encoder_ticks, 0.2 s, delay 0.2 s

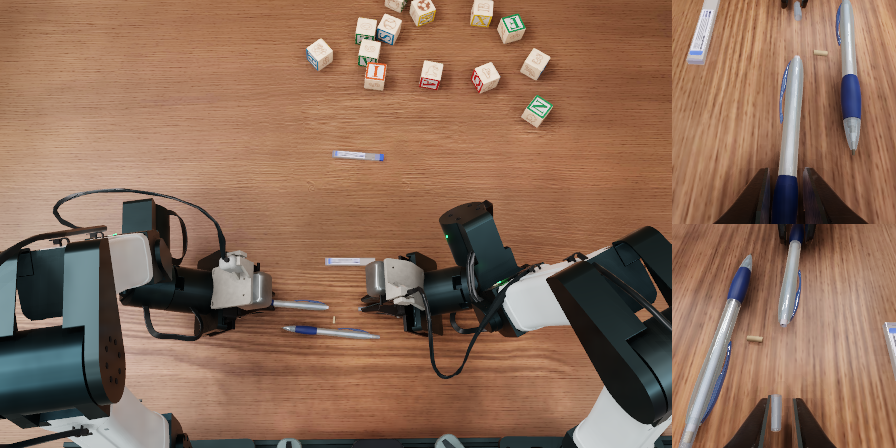R joints 28 107 28 23 -50 -48, 208 0 14, -4 83 -55, 100 3 -3, 13. L joints 6 104 35 -31 52 100, 214 144 15, -1 -79 -61, -100 -1 3, 19. Camera 30 54 898, 32 -1 -95, -1 -100 0
2366,3263,2361,2305,1481,1497,13,2115,3233,2450,1699,2636,3191,19

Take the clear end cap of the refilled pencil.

2366,3263,2361,2305,1481,1497,0,2115,3233,2450,1699,2636,3191,19
